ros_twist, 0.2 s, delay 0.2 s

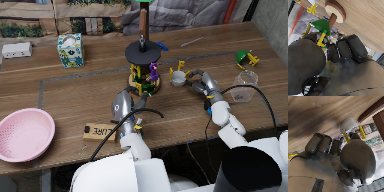R 605 -184 61, 60 55 -58, -67 74 1, 24, tips -75 -136 233, -73 -170 233, -35 -137 137, -14 -139 133, 0 -145 126. L 457 67 190, 62 -60 -51, 70 72 1, 7, tips -73 151 211, -74 167 212, -43 145 119, -22 148 118, -5 154 112. Camera -173 166 968, 61 -11 -78, -17 -99 0

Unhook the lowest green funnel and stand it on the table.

right_twist: {linear: {x: -0.013, y: -0.024, z: 0.081}, angular: {x: 0.02, y: -0.03, z: 0.38}}
right_gripper: {position: 0.027}
right_thumb: {thumb_x: 0.000, thumb_y: 0.000, thumb_z: 0.000}
right_index: {index_x: 0.000, index_y: 0.000, index_z: 0.000}
right_middle: {middle_x: 0.000, middle_y: 0.000, middle_z: 0.000}
right_ring: {ring_x: 0.000, ring_y: 0.000, ring_z: 0.000}
right_little: {little_x: 0.000, little_y: 0.000, little_z: 0.000}
left_twist: {linear: {x: 0.016, y: 0.020, z: -0.001}, angular: {x: 0.02, y: 0.00, z: -0.60}}
left_gripper: {position: 0.000}
left_thumb: {thumb_x: 0.000, thumb_y: 0.000, thumb_z: 0.000}
left_index: {index_x: 0.000, index_y: 0.000, index_z: 0.000}
left_middle: {middle_x: 0.000, middle_y: 0.000, middle_z: 0.000}
left_ring: {ring_x: 0.000, ring_y: 0.000, ring_z: 0.000}
left_little: {little_x: 0.000, little_y: 0.000, little_z: 0.000}
